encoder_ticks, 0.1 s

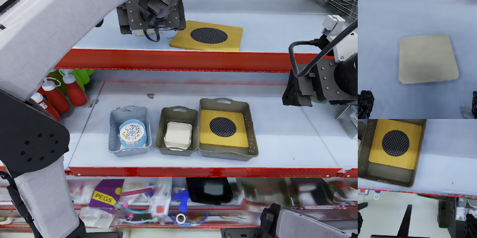R joints -22 63 92 -92 -11 -21, 191 -272 309, 49 1 -87, 1 -100 -1, 94. L joints -39 105 127 -71 -43 -37, 403 52 369, 80 22 -56, 25 -97 -2, 93. Camera -82 -1 548, 68 -4 -73, -3 -100 2
1795,2761,3093,1000,1925,1813,94,1601,3245,3488,1244,1564,1631,93

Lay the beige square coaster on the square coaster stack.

1795,2761,3093,1000,1925,1813,94,1613,3292,3558,1229,1552,1626,93
